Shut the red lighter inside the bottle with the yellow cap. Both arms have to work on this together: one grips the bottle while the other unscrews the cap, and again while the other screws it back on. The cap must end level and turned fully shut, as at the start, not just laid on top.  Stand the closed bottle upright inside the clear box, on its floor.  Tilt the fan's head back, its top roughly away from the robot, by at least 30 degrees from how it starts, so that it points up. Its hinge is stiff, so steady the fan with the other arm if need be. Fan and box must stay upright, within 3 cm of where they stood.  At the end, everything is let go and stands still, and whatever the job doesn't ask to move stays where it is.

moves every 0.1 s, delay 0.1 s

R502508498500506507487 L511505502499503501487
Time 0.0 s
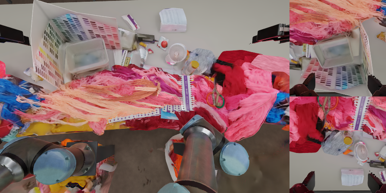C572 R602588328500588547400502497088 L406586321500588548400501498088

R504517496500512513487 L522509505498505501487
R507531492501522525488 L540518509497509502487
R509539491501527531500 L550523511497511503500
R511545489501533537500 L561527513496514504500
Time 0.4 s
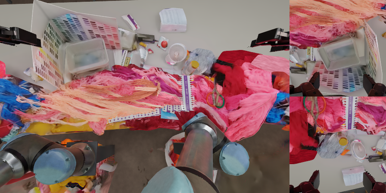C572 R605597326488586549405475520075 L418591324503589545400499508075

R511546490500534538500 L563528514496515504500
R511547491497535540500 L565529515495515504500
R510548493494534540500 L565529515495515504500
R509548495489533541500 L565528514495515504500
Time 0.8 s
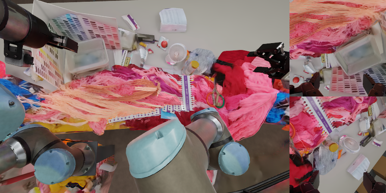C572 R608615323469577555445438556075 L442602329506592538404495527075

R508547497486532541500 L565528514496515504500
R507545500481529541500 L565528514496515504500
R505543502479527541500 L565528515496515504500
R505542504477525541500 L565527515495515504500
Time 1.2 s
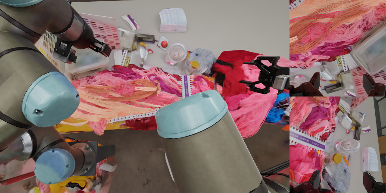C572 R611632322452569554506441580075 L465612334508594532411492545075

R504541505477524541500 L565527514495515503500
R504539505477522538500 L565528514495516503500
R503537505478521537500 L565528514496516504500
R503528503483517528500 L566528515496515504500
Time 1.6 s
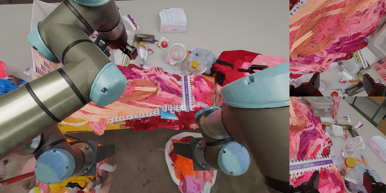C572 R612646324436557552551481584075 L489623340509597524422492562075

R503521503488513521500 L566528514496515504500
R501510501495506510500 L565529514495515504500
R500504501498502504500 L565528514495515504500
L565528514495515504500
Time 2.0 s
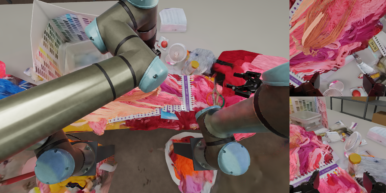C572 R613651324432550553562500579075 L513633345508598517436492576075

L565528514495515504500
L565529514495516504500
L564529514495515504500
L564530514496515504500
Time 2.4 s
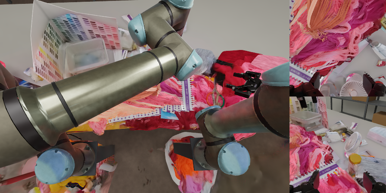C572 R613651324432550553562500579075 L537643351506599509453495588075

L564529514496515504500
L564530514496515503500
L564530514495515503500
L561534515496514503500
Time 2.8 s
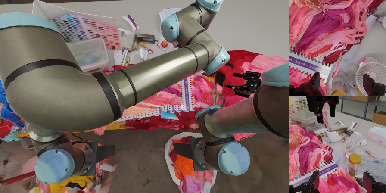C572 R613651325432550553562500579075 L561654356503600503470498595075

L559537516497513503500
L552541517498510502500
L548541517499509501500
L534533514499506501500
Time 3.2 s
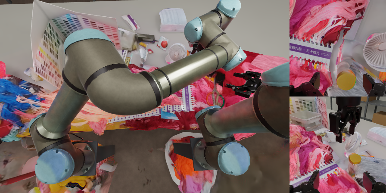C572 R613651325432550553562500579075 L581668363500600500484500599075

L525525510500504500500
L511513505
L505506501
hold
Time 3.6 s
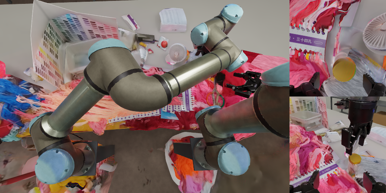C572 R613651325432550553562500579075 L587674365500600500487500599075

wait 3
L500510504
L499520507
L498532508
L497537506
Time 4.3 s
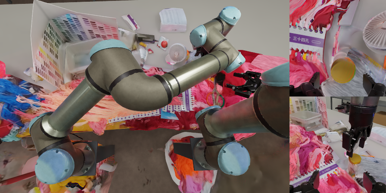C572 R613651325432550553562500579075 L587679367501600500488500599075

L498531503
L499522501
L499511500
L499506500
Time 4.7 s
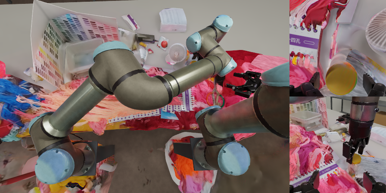C572 R613651325432550553562500579075 L587688368500600500488500599075

L499502500
hold
hold
L500501500500501501460
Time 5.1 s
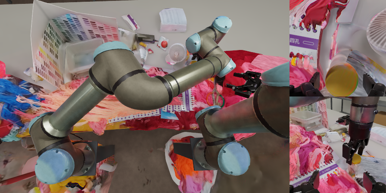C572 R613651325432550553562500579075 L587688368500600500488500599075

L500501500500501501460
L500501501500501500460
L500500500500500500460
L499487499500500500460
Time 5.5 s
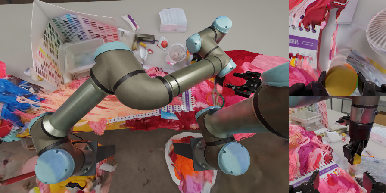C572 R613651325432550553562500579075 L587689368500600500488500599054

L498474498500499500460
R490502507 L492451494500500500460
R479503513 L487438491
R460505525 L471434487
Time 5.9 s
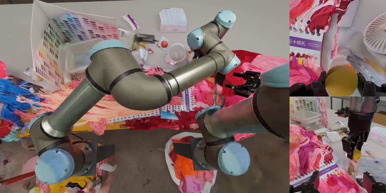C572 R610652327432550553561500579075 L584675366500600500488500599054

R449505531 L460439485499500499490
R439507538 L444451494495500493490
R437507538 L438461505491500488490
R436507539 L432479519487500483490
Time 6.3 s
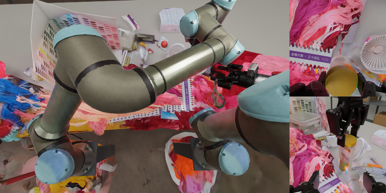C572 R589654339432550553561499579075 L565657363507600494488507599054

R437507538 L434487525485500481490
R436508539 L435494529485500480490
R436508538 L439493528486500481490
R438508536 L452495522489500485490
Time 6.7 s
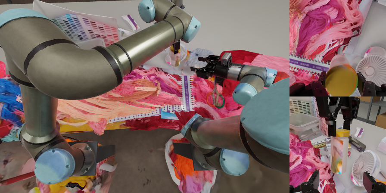C572 R566657354432550554562499579075 L542654372530592476492528596054

R442507534 L465496516491500489490
R456506527 L483500507495500495490
R468505520 L493500503
R485503509
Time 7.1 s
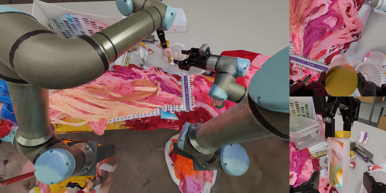C572 R549658364432550554562499579075 L533653376539586469495536593054

R493502503
hold
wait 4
R493507505
R486512511
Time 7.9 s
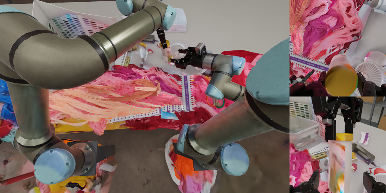C572 R547659365432550553562500579075 L533653376539587469495536593054

R477519519
R473521522
R476519519
R482514513
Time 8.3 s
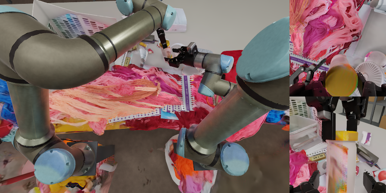C572 R537666372432550553562500579075 L533653376539587469495536593054

R492506506
R497503503
hold
hold
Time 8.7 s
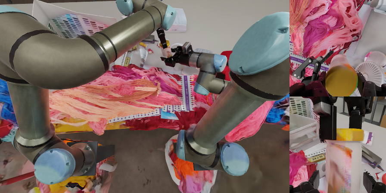C572 R535668374432550553562500579075 L533653376539587469495536593054

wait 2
R500500500500500501460
R500500500499501501460
R500500500500500500460
R500500500500500499460
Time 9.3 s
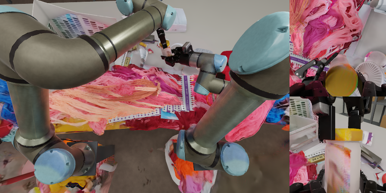C572 R536668374432550553562501578052 L533653376539587469495536593054

R500500500501499499460
R499499500500500500460
R499499500500500500460
hold
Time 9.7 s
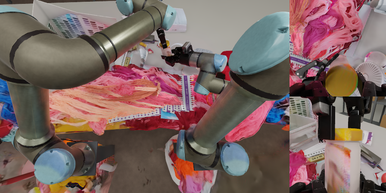C572 R536668374432550553562500579052 L533653376539587469495536593054

hold
hold
L500500501495488504490
L500500501490476508490
L500500501482458515490
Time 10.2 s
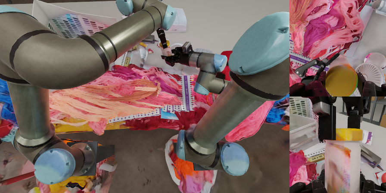C572 R536668374432551553562500579052 L533653376539587469481541589054

L499500501478450518490
L499500501475444520490
L499500501475444520490
L499500501475444520490
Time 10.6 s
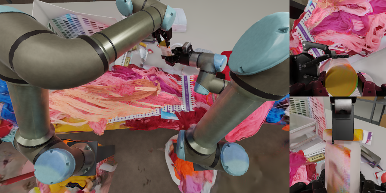C572 R536668374432551553562500579052 L533653377539587469423549541054

L499500501475444520490
L498500501476446520490
L497499501476447519490
L497498501478450518490
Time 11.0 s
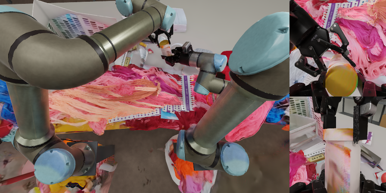C572 R536668374432550553562500579051 L532653377539587469410528466054

L497497501478452517490
L497497500482460514490
L497496501485467512490
L495492503492482507490
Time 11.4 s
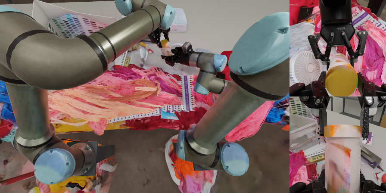C572 R535668374432550553562500579051 L532652377540586469440499420054

L494488505497493503490
L493486505
L493485505
L495489503
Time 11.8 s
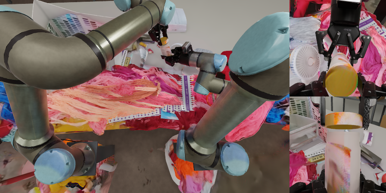C572 R535668374432550553562500579051 L530647379539587469445495417054

L497495502
L498499500
L499499500
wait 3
R512496498 L493501512
R524491495 L487504523
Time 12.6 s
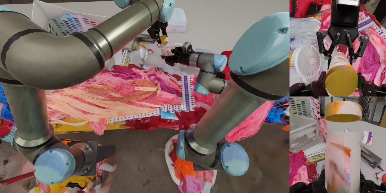C572 R536668374432550553562500579051 L529646380539587469445496417054

R544483491 L486527530507505507490
R555478489 L490550527513509513490
R562475489 L498569520519513519490
R560476489 L504575514520514520490
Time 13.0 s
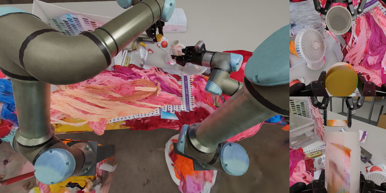C572 R555661370432551553562500579051 L524660390525595479438499422054

R547482491 L507578507519513519490
R536485494 L507579506516512517490
R517493497 L506578503510507511490
R508496500 L507579501506505506490
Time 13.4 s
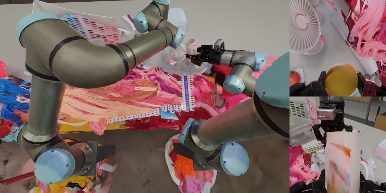C572 R569655368432550553562500579051 L527688393502600498426500432054

L505572498502502502490
L505566497
L503547498
L502533498
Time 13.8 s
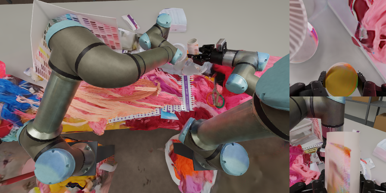C572 R569655368432550553562500579051 L529711393500600500425500434054

L501519498
L500515499
L500509499
L499505499
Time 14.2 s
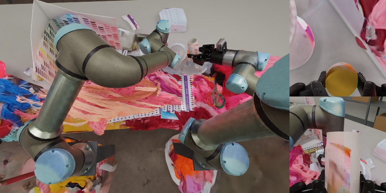C572 R569655368432550553562500579051 L529716393500600500425500434054

L499503499
L499503499
L500503499
L500503499
L499503499
L499503499
L499503499
L500503499
L500503499
L499503499
L499503499
L499502499500500500521
L500500499500500500521
